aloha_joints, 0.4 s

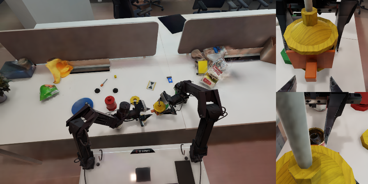R joints 6 107 69 -65 -60 -107, 276 -129 96, -21 85 -48, 97 24 -1, 74. L joints -44 104 37 47 30 12, 257 -65 92, 22 -93 -29, -97 -23 2, 37. Camera -153 14 913, 57 -2 -82, -6 -100 -2
[-0.765, 1.808, 0.646, 0.819, 0.529, 0.207, 0.42, 0.107, 1.860, 1.198, -1.137, -1.048, -1.870, 0.84]

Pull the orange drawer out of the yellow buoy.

[-0.802, 1.886, 0.715, 0.847, 0.478, 0.183, 0.43, 0.107, 1.860, 1.198, -1.138, -1.048, -1.870, 0.37]
